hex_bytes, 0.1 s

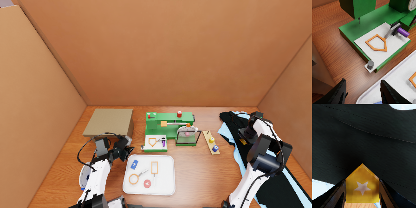R 579 789 416, 23 97 8, 28 1 -96, 39. L -181 713 348, 53 57 63, 77 0 -64, 42. Camera 863, -2 71 70, 100 3 0

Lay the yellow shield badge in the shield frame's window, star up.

7FF8037FA7E08018E7B048008008008008008008A3
